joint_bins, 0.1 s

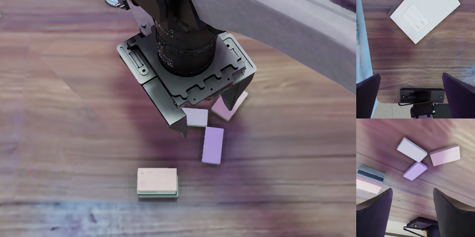R joints 45 115 91 -66 0 12, 239 -61 70, 0 -1 -100, 55 -84 1, 57. L joints 12 86 110 -88 5 9, 274 359 306, 45 1 -89, 3 -100 0, 87. Camera 0 -28 708, 34 -1 -94, 1 -100 1

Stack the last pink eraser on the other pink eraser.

125 130 125 133 129 115 171 128 128 128 128 128 128 255
